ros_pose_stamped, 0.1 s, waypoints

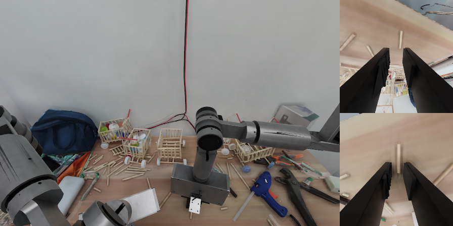R 601 -81 12, 0 0 -100, 24 97 1, 21. L 571 111 61, 39 15 -91, -34 94 0, 22. Base. Camera 397 1 524, 80 -1 -60, 0 -100 1
right_pose: {position: {x: 0.6006, y: -0.0807, z: 0.0121}, orientation: {x: 0.122, y: 0.992, z: 0.002, w: 0.000}}
right_gripper: {position: 0.0207}
left_pose: {position: {x: 0.5711, y: 0.1114, z: 0.0612}, orientation: {x: -0.170, y: 0.962, z: 0.038, w: 0.212}}
left_gripper: {position: 0.0220}
base: {forward: 0.0000, left: 0.0000, turn_left: 0.000}

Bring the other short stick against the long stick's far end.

right_pose: {position: {x: 0.6006, y: -0.0807, z: 0.0121}, orientation: {x: 0.123, y: 0.992, z: 0.002, w: 0.000}}
right_gripper: {position: 0.0015}
left_pose: {position: {x: 0.5707, y: 0.1113, z: 0.0610}, orientation: {x: -0.169, y: 0.962, z: 0.038, w: 0.211}}
left_gripper: {position: 0.0219}
base: {forward: 0.0000, left: 0.0000, turn_left: 0.001}
